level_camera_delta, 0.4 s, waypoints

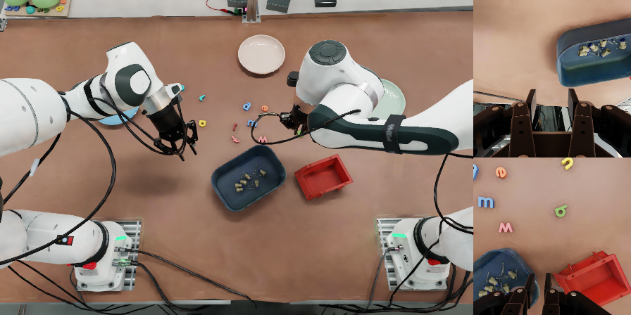R 179 816 370, 3 100 -2, 99 -3 -12, 17. L -167 836 302, 37 77 -52, 90 -14 42, 40. Camera 1034, -2 94 33, 100 2 0

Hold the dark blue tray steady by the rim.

R430552386501504503501 L554598447484491491499
